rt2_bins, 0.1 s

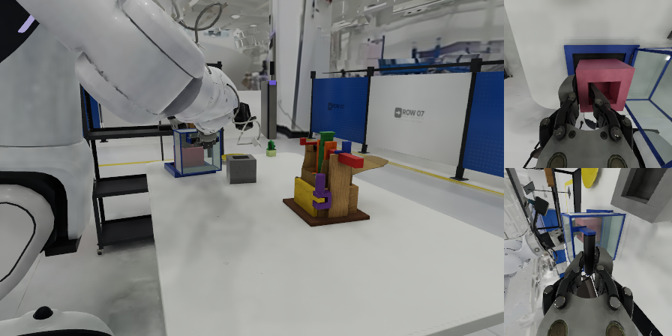R 344 145 124, 9 88 -47, 7 -47 -88, 19. L 326 340 65, 26 -1 -96, 13 -99 5, 15. Camera 161 -746 267, 33 91 -24, 94 -34 0

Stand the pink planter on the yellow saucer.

0 128 128 128 128 128 128 255 129 128 141 128 128 128 255
